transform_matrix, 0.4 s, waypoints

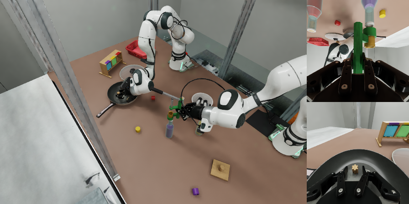R 634 -529 26, 42 -71 -56, -86 -51 0, 57. L 513 20 285, 19 -85 -48, 97 23 -2, 21. Camera 1019 443 1100, -39 -52 -76, -80 61 0
right matrix: 0.284 -0.862 0.419 0.634 -0.484 -0.506 -0.714 -0.529 0.828 0.000 -0.561 0.026; gripper: 0.057
left matrix: -0.128 0.973 0.192 0.513 0.467 0.230 -0.854 0.020 -0.875 -0.020 -0.484 0.285; gripper: 0.021

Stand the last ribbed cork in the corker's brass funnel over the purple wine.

right matrix: 0.287 -0.860 0.422 0.630 -0.484 -0.510 -0.711 -0.527 0.827 -0.001 -0.562 0.027; gripper: 0.056
left matrix: -0.131 0.973 0.190 0.510 0.465 0.230 -0.855 0.022 -0.875 -0.024 -0.483 0.287; gripper: 0.000
